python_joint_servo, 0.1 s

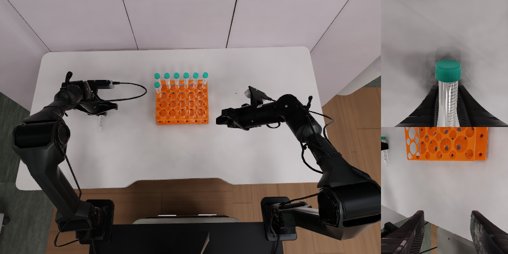R joints 7 86 -54 46 55 -13, 285 -131 182, 11 63 -77, -1 -77 -64, 45. L joints 5 122 -74 -1 43 7, 392 333 13, 4 0 -100, -2 -100 0, 16. Camera 34 -9 921, 30 -1 -95, -2 -100 1
right.servo_j([0.116, 1.504, -0.936, 0.808, 0.968, -0.227])
right.gripper.move(0.045)
left.servo_j([0.082, 2.123, -1.291, -0.012, 0.752, 0.119])
left.gripper.move(0.016)

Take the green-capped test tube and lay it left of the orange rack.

right.gripper.move(0.046)
left.gripper.move(0.042)
